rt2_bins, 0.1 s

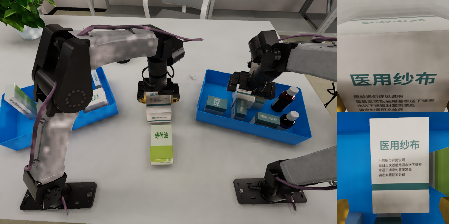R 320 -302 93, 37 -12 -92, -31 -95 0, 92. L 309 21 61, -5 1 -100, 1 -100 -1, 94. Camera -82 -1 540, 58 -2 -82, -2 -100 1

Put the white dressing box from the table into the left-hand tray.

0 127 128 123 128 128 128 4 128 128 128 128 128 128 0
